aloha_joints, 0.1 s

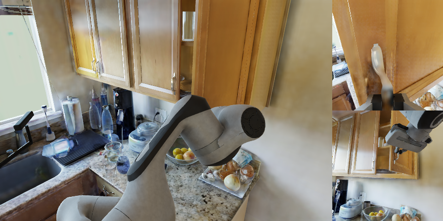R joints 36 -71 -50 -130 6 114 -15, 353 -162 606, 53 73 -42, 81 -59 0, 12. Camera -247 -493 938, 70 59 -40, 64 -77 0
[0.635, -1.232, -0.875, -2.272, 0.098, 1.981, -0.260, 0.15]

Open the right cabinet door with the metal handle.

[0.689, -1.225, -0.927, -2.189, 0.085, 1.899, -0.299, 0.08]
